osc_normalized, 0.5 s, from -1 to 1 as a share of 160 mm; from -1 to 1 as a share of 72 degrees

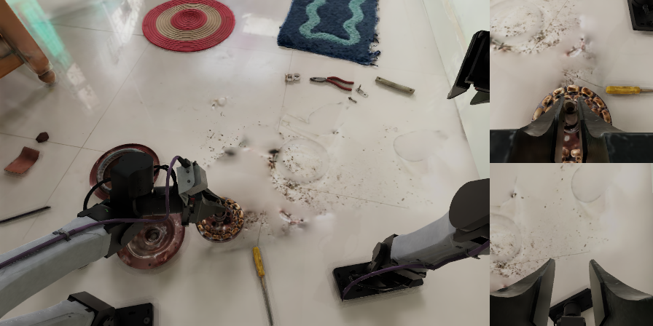R 265 -480 320, 47 -30 -83, -54 -84 -1, 38. L 193 30 136, 3 -96 -27, -100 -5 4, 14. Camera -58 17 704, 52 -9 -85, -17 -99 0

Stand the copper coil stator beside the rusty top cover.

[0.000, 0.000, 0.000, 0.000, 0.000, 0.000, 0.10, 0.014, -0.004, -0.126, -0.030, -0.034, -0.004, 1.00]
